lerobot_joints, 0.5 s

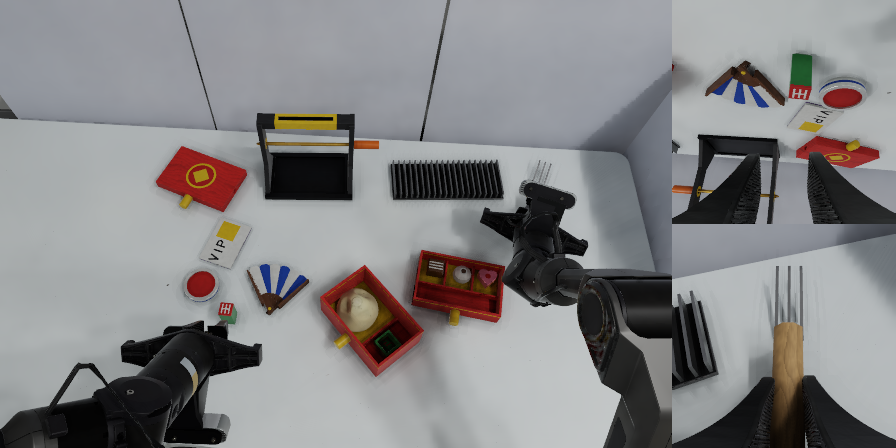R joints 4 124 -56 36 -35 -20, 502 -348 35, 80 -27 -54, -33 -94 -1, 16. L joints -61 77 -33 59 40 77, 236 137 140, 65 -6 -76, 0 100 -7, 25. Camera 11 -37 827, 50 2 -87, 5 -100 0
{"right_j1.pos": 3.5, "right_j2.pos": 123.6, "right_j3.pos": -56.2, "right_j4.pos": 35.8, "right_j5.pos": -34.9, "right_j6.pos": -19.6, "right_grip.pos": 16, "left_j1.pos": -61.0, "left_j2.pos": 76.7, "left_j3.pos": -32.8, "left_j4.pos": 59.0, "left_j5.pos": 40.4, "left_j6.pos": 76.7, "left_grip.pos": 25}

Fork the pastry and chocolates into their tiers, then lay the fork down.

{"right_j1.pos": 3.1, "right_j2.pos": 124.2, "right_j3.pos": -56.6, "right_j4.pos": 35.2, "right_j5.pos": -35.7, "right_j6.pos": -18.9, "right_grip.pos": 0, "left_j1.pos": -61.0, "left_j2.pos": 76.7, "left_j3.pos": -32.8, "left_j4.pos": 59.0, "left_j5.pos": 40.4, "left_j6.pos": 76.7, "left_grip.pos": 25}
